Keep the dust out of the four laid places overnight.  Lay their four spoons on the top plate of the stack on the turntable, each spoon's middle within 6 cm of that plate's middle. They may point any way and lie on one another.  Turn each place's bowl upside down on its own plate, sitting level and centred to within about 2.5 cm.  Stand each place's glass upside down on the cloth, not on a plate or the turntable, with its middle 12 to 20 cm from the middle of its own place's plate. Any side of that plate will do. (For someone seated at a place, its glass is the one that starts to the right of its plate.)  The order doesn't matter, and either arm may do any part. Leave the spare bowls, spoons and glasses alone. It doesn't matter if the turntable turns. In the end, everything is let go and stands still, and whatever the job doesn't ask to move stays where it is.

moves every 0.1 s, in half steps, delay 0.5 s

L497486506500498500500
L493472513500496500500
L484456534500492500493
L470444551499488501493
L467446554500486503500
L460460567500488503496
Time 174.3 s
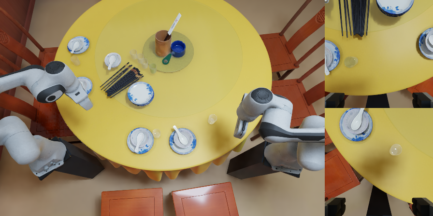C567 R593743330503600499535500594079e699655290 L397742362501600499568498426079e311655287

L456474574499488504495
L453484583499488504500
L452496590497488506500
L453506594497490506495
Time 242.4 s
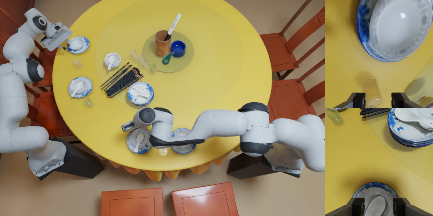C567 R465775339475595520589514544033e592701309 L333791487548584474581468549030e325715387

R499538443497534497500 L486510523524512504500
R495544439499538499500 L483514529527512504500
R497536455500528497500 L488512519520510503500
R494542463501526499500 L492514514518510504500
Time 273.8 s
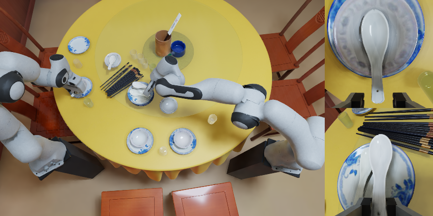C567 R477785400454588491536528589016e598717341 L354797402493597478596501470033e350656339

hold
hold
hold
hold
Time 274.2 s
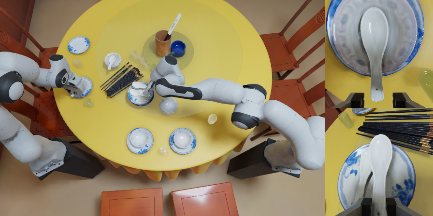C567 R477785400454588491536528589016e598717341 L354797401493597478596500470033e350656338

R503508500 L499506499500498500500
R503516500 L499512499500496500500
R501532501 L497524497500492500500
R501546501 L496536496500490500500
R500548503 L496544496500492500500
R497542503 L494550497
R494528506 L496546499
R492514506503500506490 L496540501
R490508507503500506514 L499530504
R492508506502502507511 L500524506
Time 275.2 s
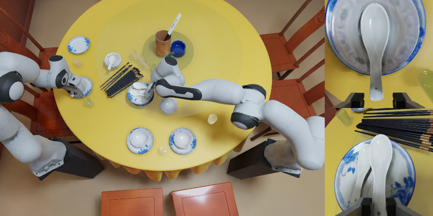C567 R478788400455589491537528589016e598717341 L354798400494597477596499474033e350656339

R492508506502502507511 L499518507
R492510506 L500516508
R493510502 L500516508
R494508500 L500516508
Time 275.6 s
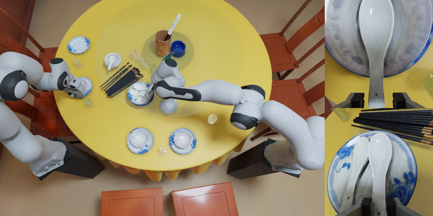C567 R478791400456589491537528589016e597719341 L353802398494597477597500475033e352658342

R494502500 L499514507
R496498501 L499512507
R497482503 L500506506499500501475
R500470503 L502502507499500501475
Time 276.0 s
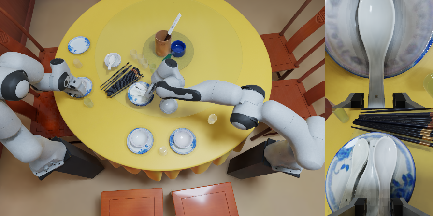C567 R478791400455589492537527589028e597719341 L353803398494597477597500475033e353658342

R507446501501496499500 L501500504500500500488
R513424498506492497500 L501498501500500500491
R530412487514482494500 L501498499500500500491
R548410477521474490500 L501498499500500500491
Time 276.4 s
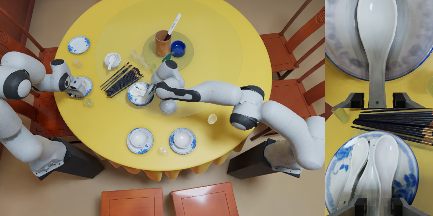C567 R477793400453588492537528589028e597720341 L353805399494597477597500475033e354659344

R572428458528466485500 L501486499
R588446444534462483500 L501474499
R602468432538460481500 L501448499
R615480425539458480500 L500422497
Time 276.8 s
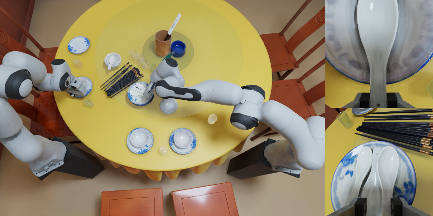C567 R476788401451587493535527590028e597719341 L353805399494597477597500475017e354660344

R623490422539458477500 L500414494
R629496422539458477500 L501418490
R629498422539458477500 L503440486
R628502423538458478500 L503462480
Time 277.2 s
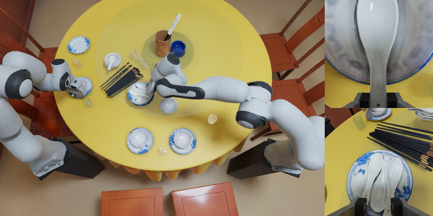C567 R478776399451587496521516596028e599706338 L353805400494597477597500475017e354660344

R626506425536458477500 L501478479
R625510426535458478500 L500488477
R622514429535456478500 L500490477
R621518430535456478500 L498490479
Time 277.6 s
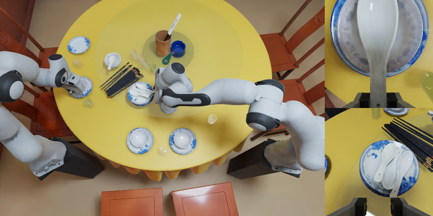C567 R488775389457590504497494600028e604689331 L353796402494597478596500474017e349656339

R612524436534458477500 L498488482
R602526443529462478500 L501488487
R587522453524470481500 L501492493
R574522466520474486500 L500496497
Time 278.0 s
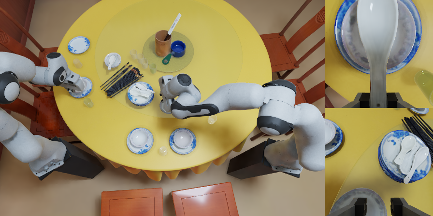C567 R499778379462592512475477594028e608680324 L354794402495597478597499474017e347655336

R563518478518478487500
R555516484515482487500
R549514487513484490500 L500504503
R544512489511486491500 L500502503
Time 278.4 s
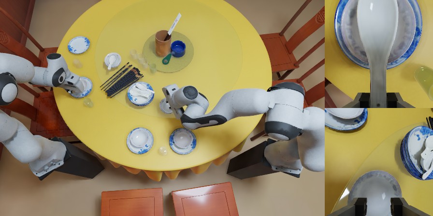C567 R509783370467592520454466582028e611675318 L353793399494597477597500474017e346654335

R539508491510490493500 L500502503
R537510494508492491500 L500502503
R535512495508492491500 L500502503
R532516495508490491500 L500502503
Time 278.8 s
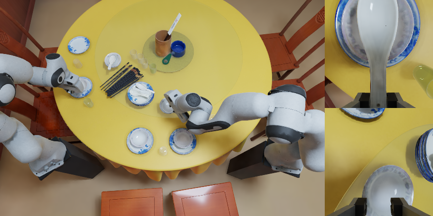C567 R514787367469592523444463574028e611674315 L353792399494597477597500475017e345653334

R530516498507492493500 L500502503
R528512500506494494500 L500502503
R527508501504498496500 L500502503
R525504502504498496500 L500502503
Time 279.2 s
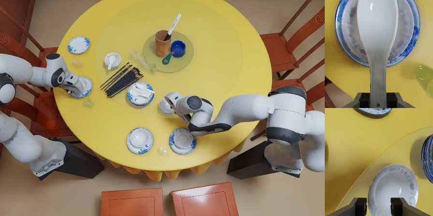C567 R516788366470592525439461569028e610674314 L353792399494597477597500475017e345653334

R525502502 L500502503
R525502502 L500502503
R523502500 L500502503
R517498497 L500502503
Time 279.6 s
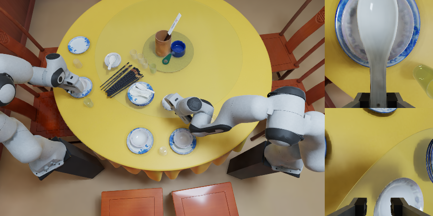C567 R517790365471592526436461566028e610674313 L353792399494597477597500475017e345653334

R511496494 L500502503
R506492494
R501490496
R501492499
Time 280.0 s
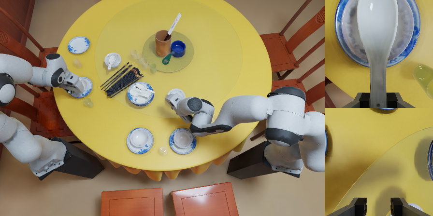C567 R518791366472592527434461564028e610674313 L353792399494597477597500475017e345653334

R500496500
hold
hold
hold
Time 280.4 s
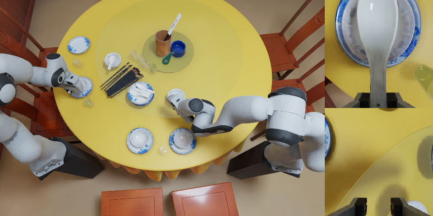C567 R520791366472592527434461564028e610674313 L353792399494597477597500475017e346654334

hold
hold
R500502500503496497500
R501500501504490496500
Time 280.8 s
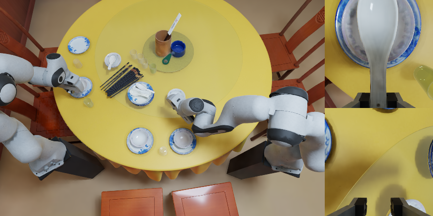C567 R520790365472592527434461565028e611673313 L353792399494597477597500475017e346654334

R501496501508478489500
R501492501513468484500
R501486504515458481500
R500480506515452479500
R499478507517450477500
R496478510517448477500
R495480514515446476500 L506492500500506500490
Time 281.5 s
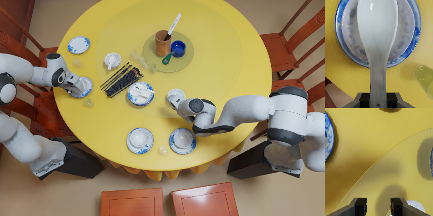C567 R520790365473592528430461560028e611673313 L353792399494597477597500475017e346654334

R495482517515446476500 L513482501500510500490
R493484518515446476500 L533466501501524499490
R492484517512446476500 L554450499501536499490
R492486517512448476500 L573444496501546496490
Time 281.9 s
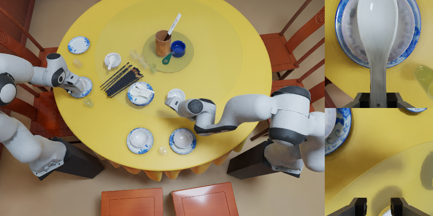C567 R521789365476593529417465543028e612672313 L353792399494597477597500475017e346654334

R490488516511450477500 L588442493503550494490
R489490514508460483500 L568454493500540494490
R489492514507460482500 L566462492500540494490
R489492514508458480500 L568466493500544497490
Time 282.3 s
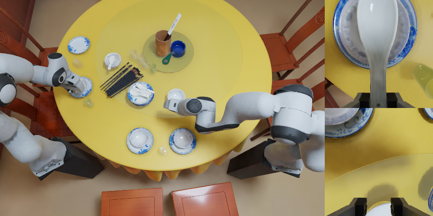C567 R522787367480593532404474515028e614671314 L355791400491597478595501469017e346653333

R489492511505464483500 L554474494500538497490
R489494514505464483500 L565474493500540497490
R489494514507460482500 L572474495500544497490
R489494514504464484500 L559476496500538497490
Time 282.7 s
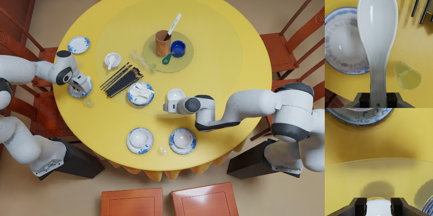C567 R522786368483593533401485492028e615670316 L368784400488597481587501450017e345652329

R489496514505462483500 L566478495499542499490
R489496514505460480500 L571480496499544499490
R487498513505466483500 L559484499499538499490
R486498514505462483500 L566486500500540500490
